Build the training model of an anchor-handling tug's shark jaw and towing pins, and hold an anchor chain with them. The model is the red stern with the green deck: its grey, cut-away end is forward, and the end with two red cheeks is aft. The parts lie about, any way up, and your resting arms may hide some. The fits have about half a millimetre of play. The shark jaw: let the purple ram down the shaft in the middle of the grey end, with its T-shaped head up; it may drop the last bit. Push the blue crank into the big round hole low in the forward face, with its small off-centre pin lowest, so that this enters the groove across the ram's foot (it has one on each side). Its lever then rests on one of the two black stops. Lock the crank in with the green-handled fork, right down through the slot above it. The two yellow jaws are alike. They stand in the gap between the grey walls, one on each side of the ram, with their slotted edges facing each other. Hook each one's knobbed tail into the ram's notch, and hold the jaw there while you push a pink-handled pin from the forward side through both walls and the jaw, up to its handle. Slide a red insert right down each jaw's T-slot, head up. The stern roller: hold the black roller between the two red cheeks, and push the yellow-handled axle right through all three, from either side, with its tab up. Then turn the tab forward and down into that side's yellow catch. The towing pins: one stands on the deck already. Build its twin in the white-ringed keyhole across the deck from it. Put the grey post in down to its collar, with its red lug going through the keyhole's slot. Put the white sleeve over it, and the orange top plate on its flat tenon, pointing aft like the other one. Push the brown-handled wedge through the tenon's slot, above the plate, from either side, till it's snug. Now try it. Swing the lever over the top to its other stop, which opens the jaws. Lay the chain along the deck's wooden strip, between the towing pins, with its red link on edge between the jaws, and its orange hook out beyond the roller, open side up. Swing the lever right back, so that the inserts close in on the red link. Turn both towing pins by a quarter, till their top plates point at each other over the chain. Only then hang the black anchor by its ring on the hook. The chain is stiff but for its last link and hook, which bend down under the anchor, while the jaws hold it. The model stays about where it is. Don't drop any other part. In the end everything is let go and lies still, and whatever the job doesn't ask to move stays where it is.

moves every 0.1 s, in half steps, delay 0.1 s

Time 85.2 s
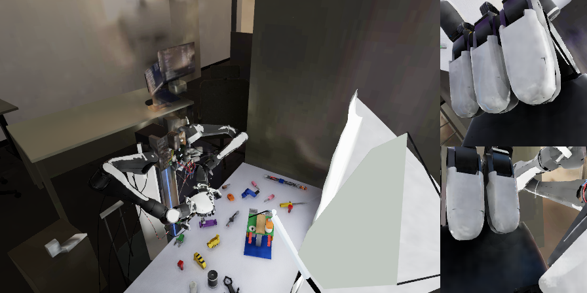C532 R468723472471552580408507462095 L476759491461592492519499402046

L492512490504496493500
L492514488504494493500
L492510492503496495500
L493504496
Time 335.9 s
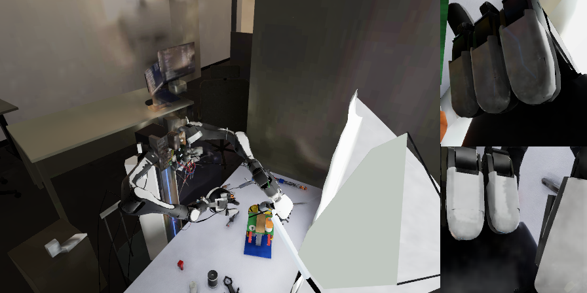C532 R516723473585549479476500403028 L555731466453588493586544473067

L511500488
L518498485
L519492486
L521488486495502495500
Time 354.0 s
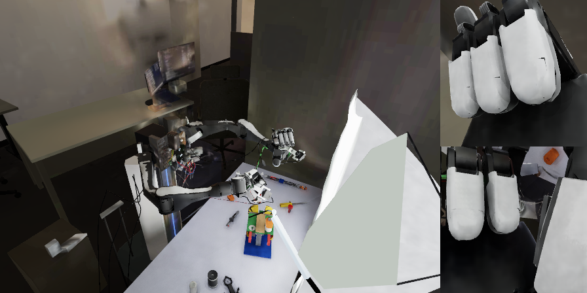C532 R543710476522597496481500402020 L559647472437514423488401492089

L498504498
hold
hold
hold
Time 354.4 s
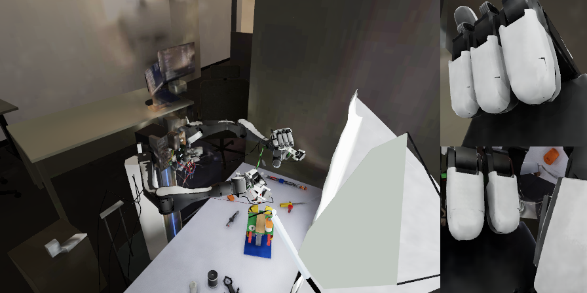C532 R543710476522597496481500402020 L558648471439516423485402491089

L500514492505494485500
L501526484510486472500
L504532482511484468500
L506532483511486468500
L509532486512486466500
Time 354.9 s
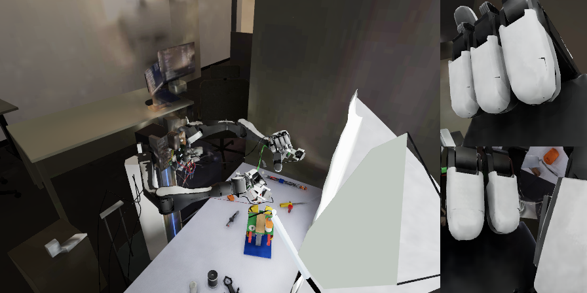C532 R543710476522597496481500402020 L558653468450531419468407483089

L511530486510484465500
L513528488510484465500
L514528491510486465500
L520526492508486465500
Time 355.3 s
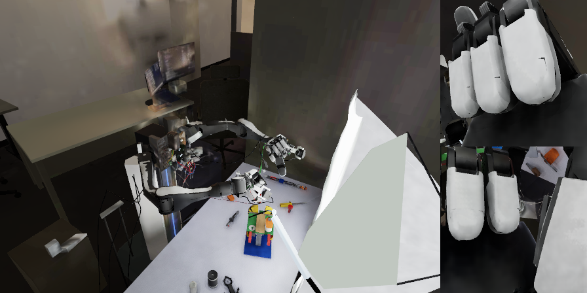C532 R543710476522597496481500402020 L560659466469547418449418473089

L520526492508486465500
L522524493508488465500
L521524490508488465500
L524522493506488464500
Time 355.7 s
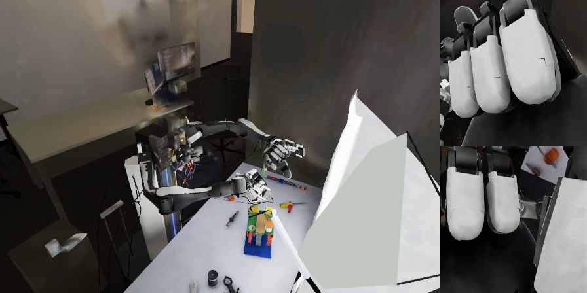C532 R543710476522597496481500402020 L565664464490557418433435464089

L526522495508488465500
L529520498508488465500
L533518501506490464500
L534520503506490464500
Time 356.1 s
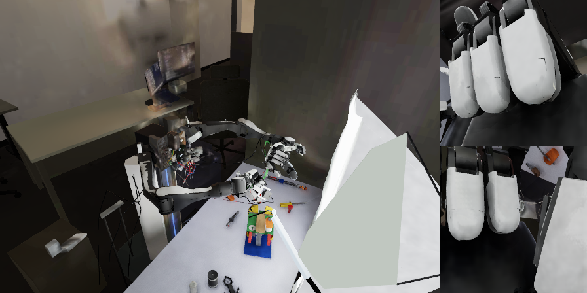C532 R543710476522597496481500402020 L569667464509560420423453456089

L534520503506490464500
L532518505508492463500
L533516507508492463500
L535516510506492462500
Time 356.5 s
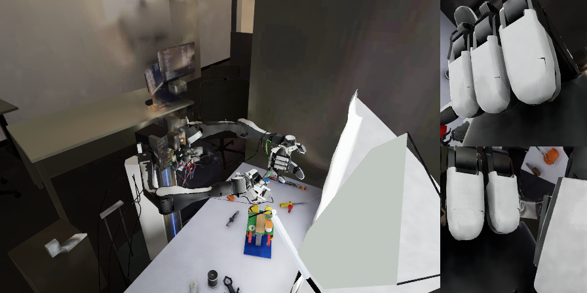C532 R543710476522597496481500402020 L576671465532557424417479449089

L535518510508492465500
L537518516510492465500
L538516521508494463500
L536518522508496463500
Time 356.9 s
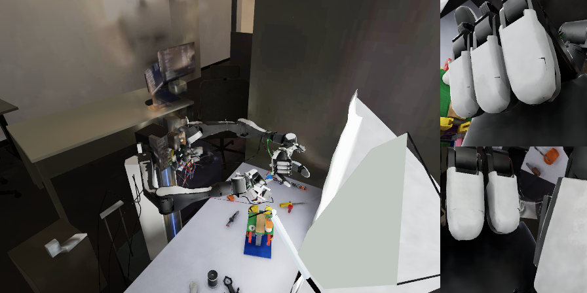C532 R543710476522597496481500402020 L583674467550550429417504445089

L535520520510496463500
L530522521512498464500
L528522522512500466500
L529522525514500466500
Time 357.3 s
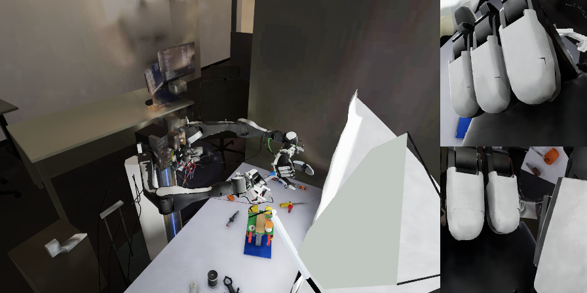C532 R543710476522597496481500402020 L588678470562539432422530446089

L529524527514502466500
L517514518509502479500
L513516517508500483500
L511514515509502479500
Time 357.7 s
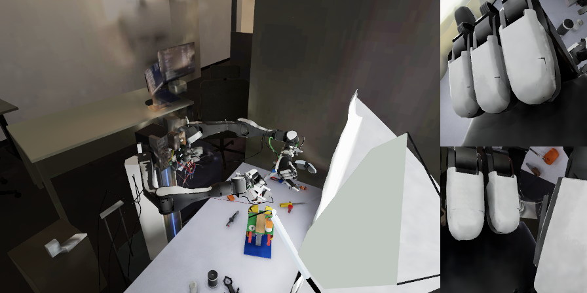C532 R543710476522597496481500402020 L593682474568531434429549450089

L515516518511502480500
L510510512506502489500
L506508510504502493500
L506508510504502491500
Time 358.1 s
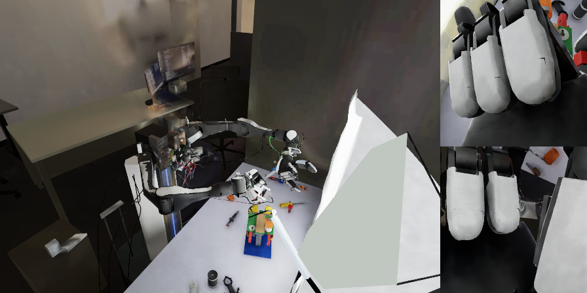C532 R543710476522597496481500402020 L594684476570526434434559454089

L506512510506502489500
L506510510506502491500
L506508510504502493500
L506508510504502491500
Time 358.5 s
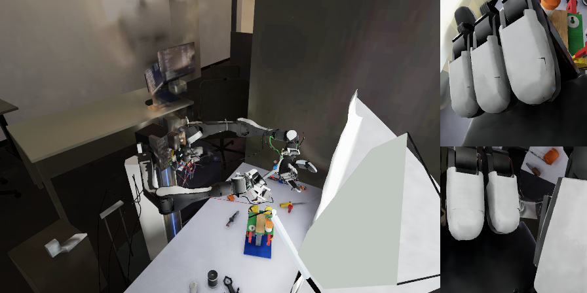C532 R543710476522597496481500402020 L595686478570523433437565457089

L505508507503500495500
L503504505
hold
hold
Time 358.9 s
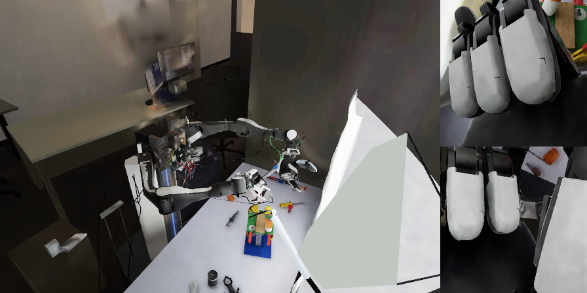C532 R543710476522597496481500402020 L596686479571522433439567458090

hold
R496502501498500498490
R491504502497500495490
R489508502497498495490
R490510500497498495490
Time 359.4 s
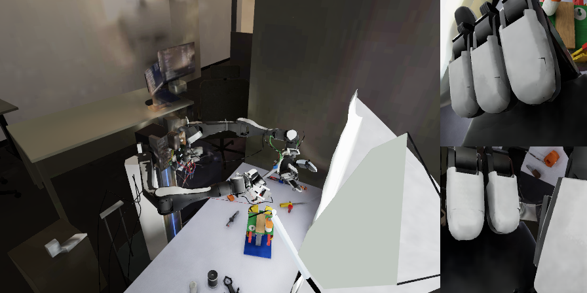C532 R543710476524597495481500402020 L596686479571522433439567458090

R492510498
R496510499498498498490
R500510502
R502510502
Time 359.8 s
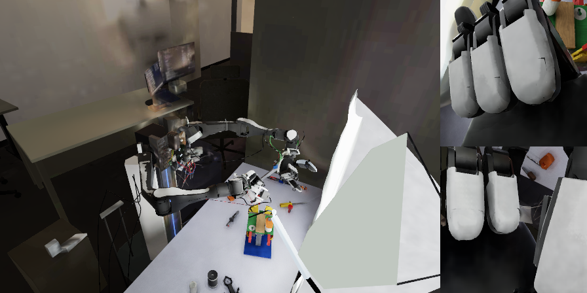C532 R542712476527596494482499402020 L596686479571522433439567458090

R502510502
R503508503
R502506502
hold
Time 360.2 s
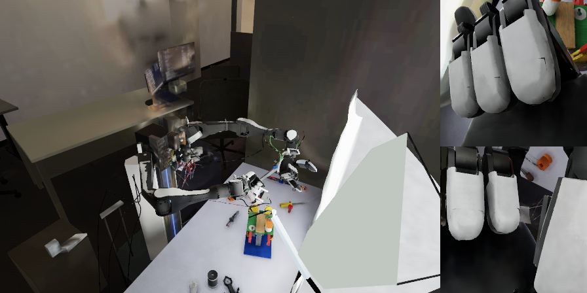C532 R542713476526596494483499402020 L596686479571522433439567458090

hold
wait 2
R502504502
R502506502
R500508500
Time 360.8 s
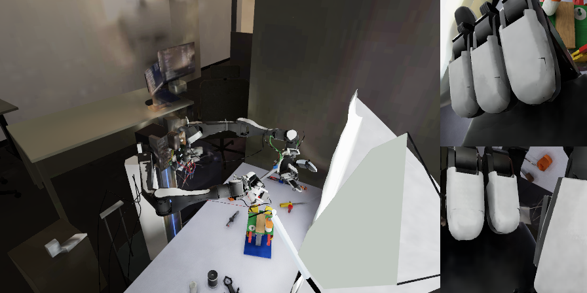C532 R542714476527596494483499402020 L596686479571522433439567458090

R500508498
R501508496
R500508498
R500512498
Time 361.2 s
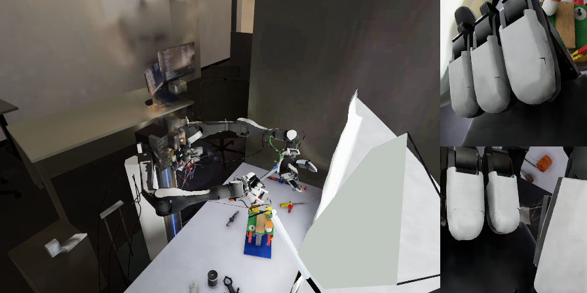C532 R542715476527596494483499402020 L596686479571522433439567458090

R500514498
R498512498
R496510499
R494510499
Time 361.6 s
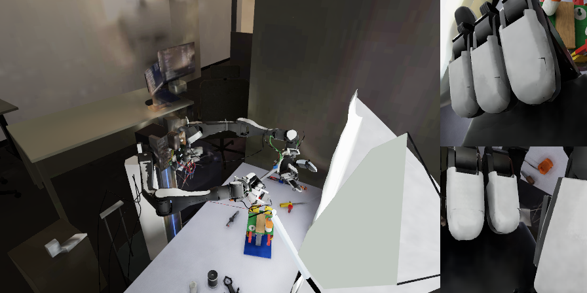C532 R543715476528596495482500402020 L596686479571522433439567458090

R495510497
R497510497
R496508499
R496508499
R496508499
R496508499
R496508499
R496506499
R496506499
R496506499
R498506500
R498506500
R496506499
R496506499
R496506499
R498514498
R498520498
R498526498
R496530499
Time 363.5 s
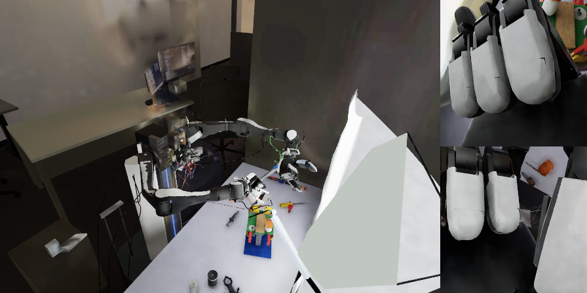C532 R543717476528596494482499402020 L596686479571522433439567458090

R503506503
R505494503
R505496503
R505496503
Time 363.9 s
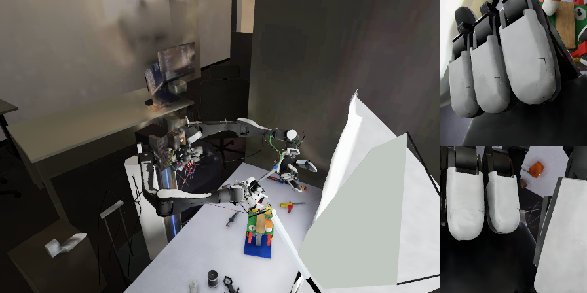C532 R543722476526596493483498402020 L596686479571522433439567458090

R505498503
R504498501
hold
hold
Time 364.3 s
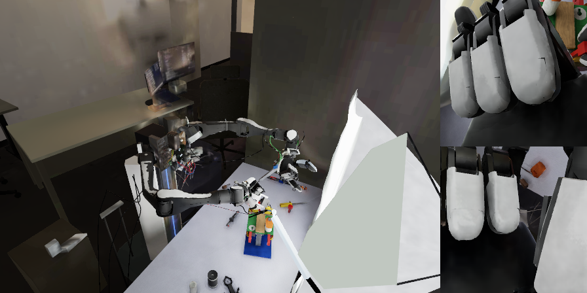C532 R543722476527596494483499402020 L596686479571522433439567458090

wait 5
R502498500500502500523
R502498500500502500523
R502498502500500498517
R505486503501500496511
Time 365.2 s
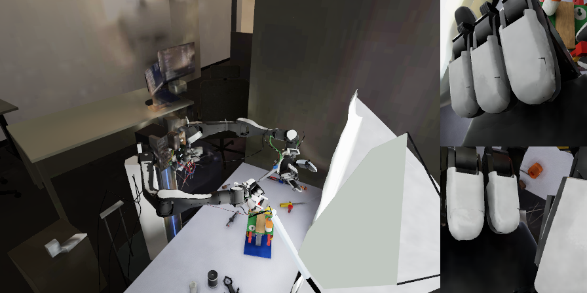C532 R542724475525597493482497402028 L596686479571522433439567458090

R506482501503500497508
R506486501501500496506
R502492500500502498505
R500496500500500500505
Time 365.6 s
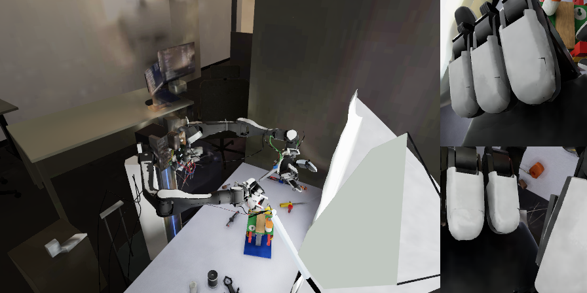C532 R543723475526596494482498402032 L596686479571522433439567458090

R500498500500500500505
R498492500
R494484501
R491472502
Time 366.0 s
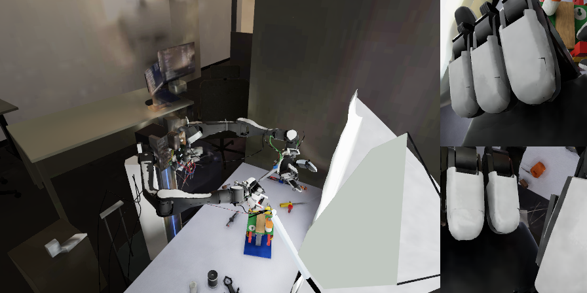C532 R543722476526596494482498402033 L596686479571522433439567458090

R489466504
R489462504
R487460503
R491472502
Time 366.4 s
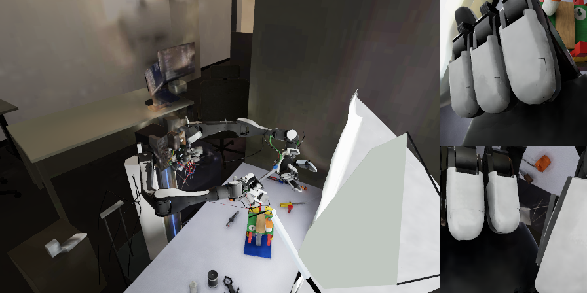C532 R541715477526596494482499402033 L596686479571522433439567458090

R498488500
hold
hold
hold
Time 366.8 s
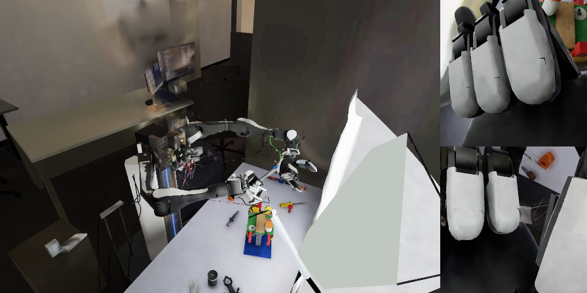C532 R540712477527596494482499402033 L596686479571522433439567458090

L498508502501496506460
L496514501500492510460
L496520507498488518460
L497526512495484523477
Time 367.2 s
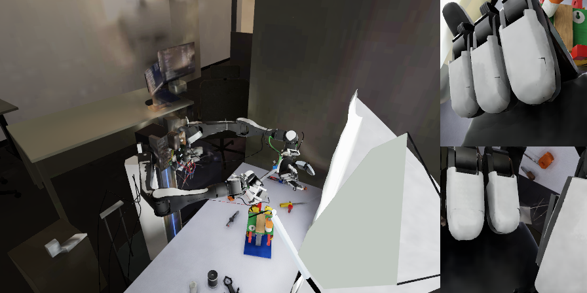C532 R540712477527596494482499402033 L596688479572526436438564455058

L500530518494480527489
L501534523496478530500
L501532523496478530500
L501532523496478530500
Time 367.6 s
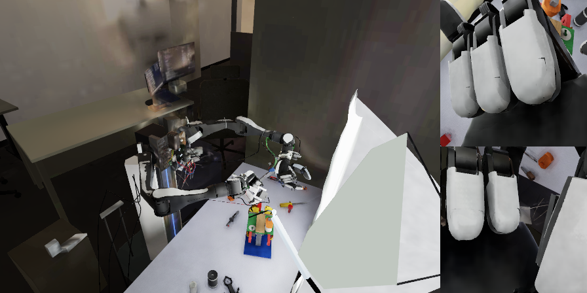C532 R540712477527596494482499402033 L596694482574539446433550444042

L499532522496478530500
L499534522496476530500
L501534523496476530500
L501534523496478530500
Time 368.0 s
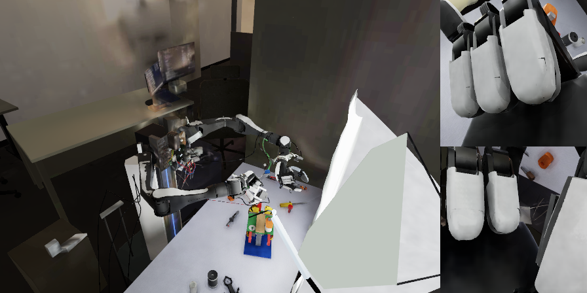C532 R540713477527596494482499402033 L596700486573553456435533432042

L501534523494476529500
L502534521496476530500
L499536522496478530500
L502534521496478530500
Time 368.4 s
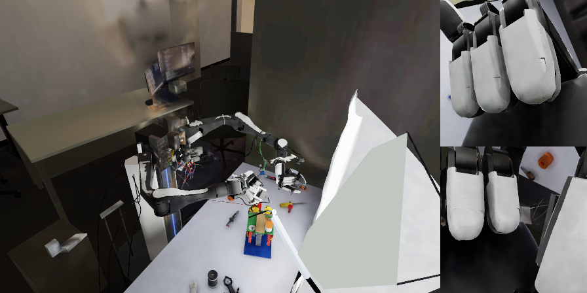C532 R540713477527596494482499402033 L596707490566566465441517421042

L501536523495476532500
L502534521496476530500
L499536522495476532500
L499536522495476532500
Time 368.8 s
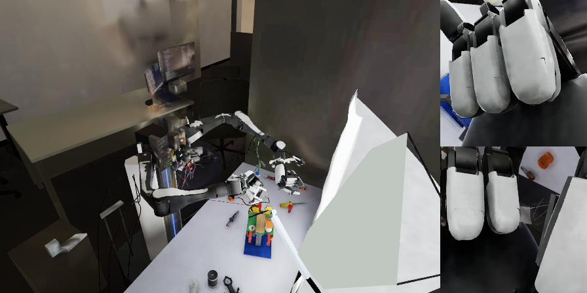C532 R540713477527596494482499402033 L597714494556578473453503412042

L501536523495476532500
L502536521496478530500
L498538518496478530500
L495538513495478532500
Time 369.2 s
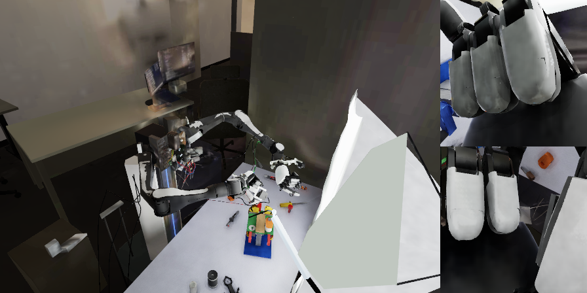C532 R540713477527596494482499402033 L597720498542588477468491406041

L497538516495478532500
L502536519495476532500
L504536521497476532500
L502536519496478530500
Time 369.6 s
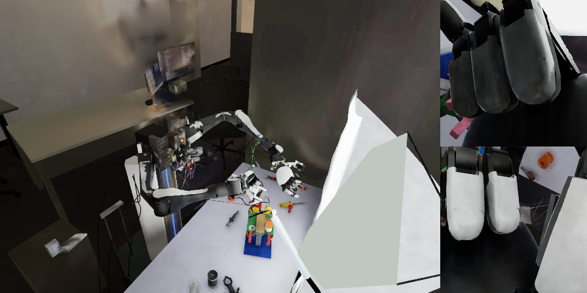C532 R540713477527596494482499402033 L597726502527594479485483403041

L502536517496478530500
L502536519497476532500
L502534517496476530500
L503534515496476530500
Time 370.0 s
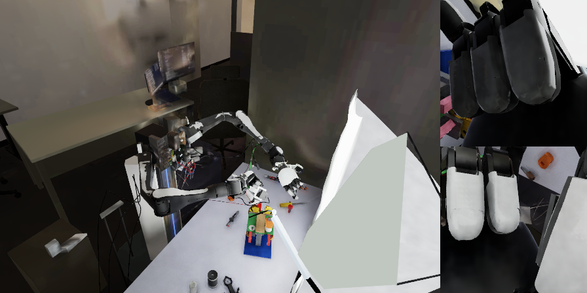C532 R540713477527596494482499402033 L597734506507597479507478403041

L503534515496476530500
L503534515496478530500
L501534515496478530500
L503534513498478528500
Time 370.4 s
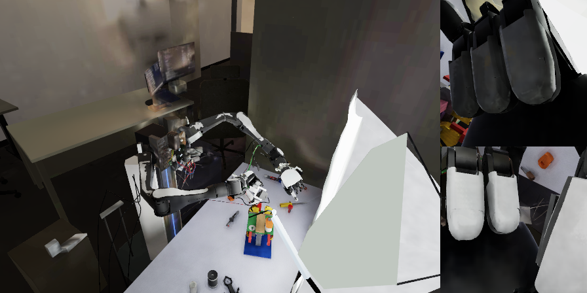C532 R540713477527596494482499402033 L597740509489596475527478406041

L503532513497476530500
L504532511496476530500
L504530511496478530500
L502530509498478528500
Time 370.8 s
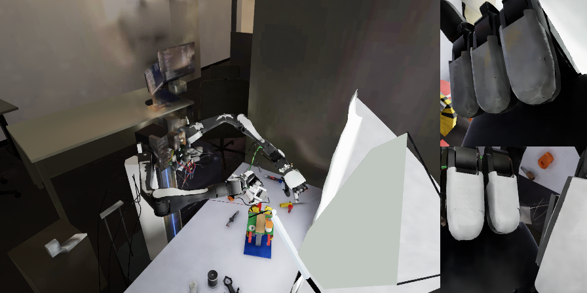C532 R540713477527596494482499402033 L597745511475592469544482412041

L505520505499486514500
L501520504499488514500
L499520504498486520500
L503520505500488516500
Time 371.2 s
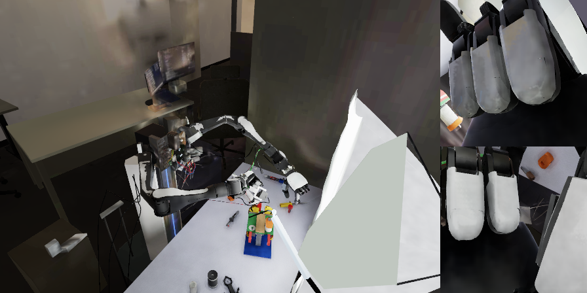C532 R540713477527596494482499402033 L597749512464585462558489419041

L503520505500488516500
L502520502498486518500
L502518502499488514500
L500514502499492512500
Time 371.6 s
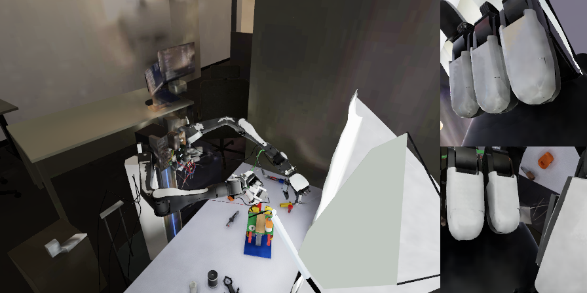C532 R540713477527596494482499402033 L597752513457580457567496426041

L500512500499492512500
L502510500501496506500
L502506500
hold
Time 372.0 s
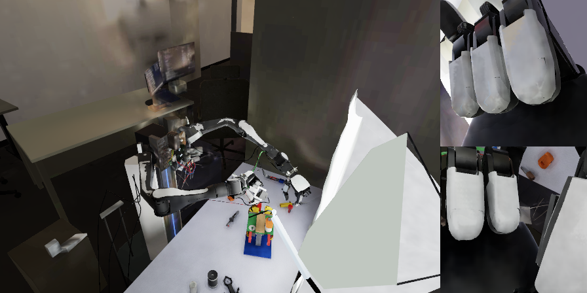C532 R540713477527596494482499402033 L598753513454576455570500429041

hold
hold
L498518500
L498532500500502498500
L497536497
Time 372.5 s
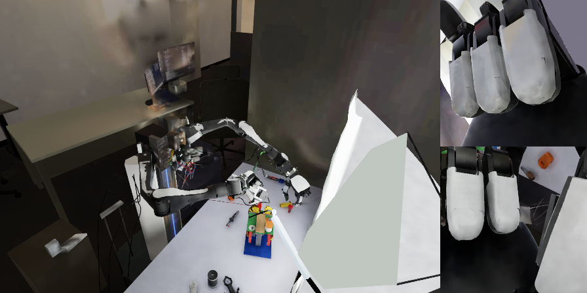C532 R540713477527596494482499402033 L598755514454577455570500428041

L495522495
L497518495
L498518498
L500518500500502500500
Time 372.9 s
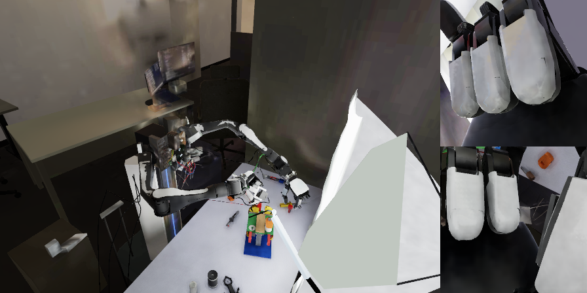C532 R540713477527596494482499402033 L597759513454577455569500428041

L500518498
L498512498
L498514498
L498514498
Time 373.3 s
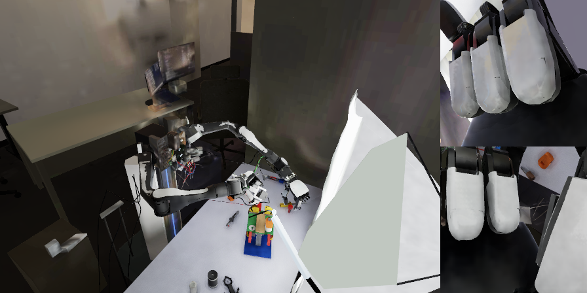C532 R540713477527596494482499402033 L598762513454577456569500427041

L500512500
L498506500500500502460
L500502498500500500460
L502500500500500500477
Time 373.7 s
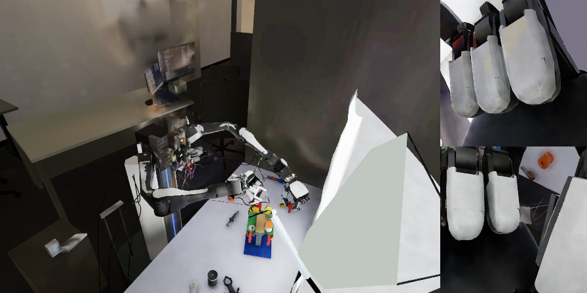C532 R540713477527596494482499402033 L597764513453577456569500427023

L500500500500500500484
L500500500500500500484
L500500500500500500484
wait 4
R498496502495494495540 L500484498500502500490
